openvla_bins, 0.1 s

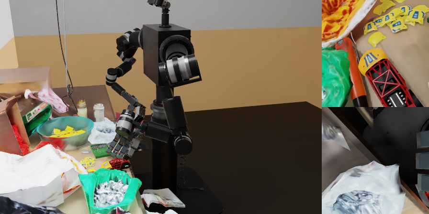R -209 86 2274, -55 83 12, -29 -32 90, 74, tips -111 -55 137, -131 -139 139, -105 -158 137, -81 -176 130. L -205 251 1771, -40 83 -39, -66 3 75, 113, tips -111 43 143, -155 167 128, -132 192 130, -106 212 121. Base. Head 0 68. Camera 911, 0 -94 -34

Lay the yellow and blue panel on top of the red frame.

128 128 128 128 128 128 164 128 128 128 128 128 128 128 128 128 128 128 128 134 127 132 128 133 129 251 128 128 128 128 128 128 128 128 128 128 128 128 128 128 128 128 128
